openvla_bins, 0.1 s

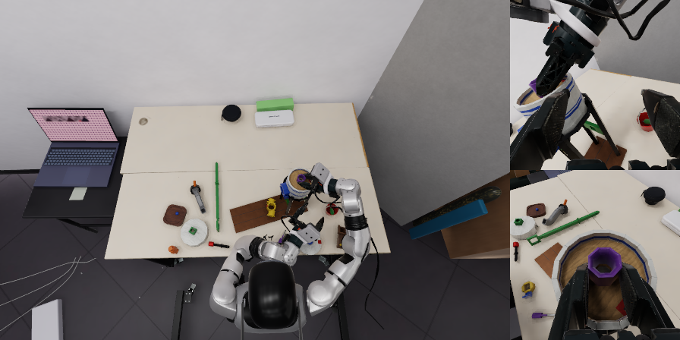R 169 35 917, -77 -16 62, 48 -79 39, 28. L 200 145 867, 59 -72 37, 74 66 9, 70. Camera 1116, -1 -44 -90

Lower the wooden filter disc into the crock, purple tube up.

128 129 128 130 131 127 48 128 128 128 128 128 128 217
